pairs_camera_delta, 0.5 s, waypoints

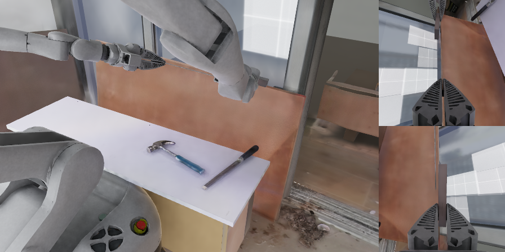R 226 -168 1146, 30 -19 93, 23 -94 -27, 25. L -111 -256 1261, 77 1 64, -23 94 26, 2. Camera 747, 0 -85 -52

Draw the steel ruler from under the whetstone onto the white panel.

R: position x=+12 y=-1 z=+9 rotation rx=-1.6 ry=+4.1 rz=+1.1 grip=-2 | L: position x=-90 y=+45 z=+4 rotation rx=-5.4 ry=-3.2 rz=-1.8 grip=-2
